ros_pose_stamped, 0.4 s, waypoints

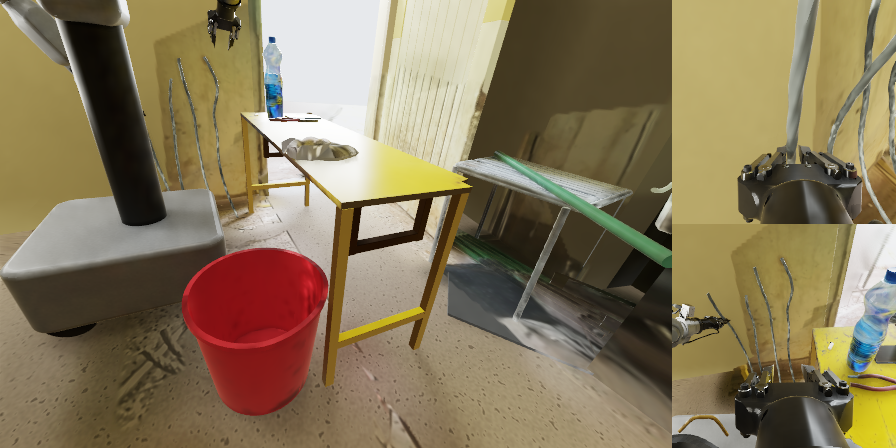R 306 120 250, -7 77 -63, 100 3 -8, 41. L -21 617 -36, 35 79 -50, 88 -46 -11, 17. Camera 176 -1029 199, 42 78 -47, 90 -43 7
right_pose: {position: {x: 0.3057, y: 0.1201, z: 0.2503}, orientation: {x: -0.640, y: -0.637, z: -0.273, w: 0.331}}
right_gripper: {position: 0.0411}
left_pose: {position: {x: -0.0208, y: 0.6173, z: -0.0355}, orientation: {x: -0.755, y: -0.424, z: -0.401, w: 0.300}}
left_gripper: {position: 0.0170}

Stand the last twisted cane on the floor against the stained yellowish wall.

right_pose: {position: {x: 0.3059, y: 0.1203, z: 0.2502}, orientation: {x: -0.636, y: -0.641, z: -0.272, w: 0.332}}
right_gripper: {position: 0.0413}
left_pose: {position: {x: -0.0200, y: 0.6159, z: -0.0366}, orientation: {x: -0.754, y: -0.431, z: -0.400, w: 0.294}}
left_gripper: {position: 0.0000}
